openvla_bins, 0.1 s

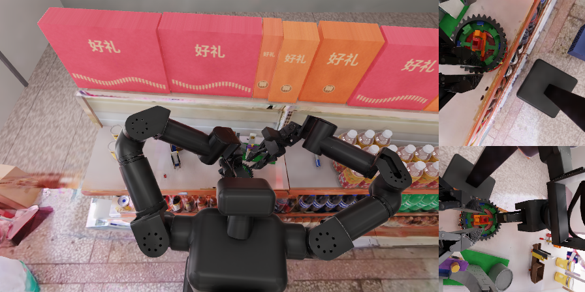R 137 76 1099, -65 56 52, -29 -81 50, 32. L 43 142 1131, -2 52 85, -90 36 -23, 14. Camera 1088, 1 -53 -85

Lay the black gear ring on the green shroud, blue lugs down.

122 134 135 128 128 128 81 128 128 128 128 128 128 0
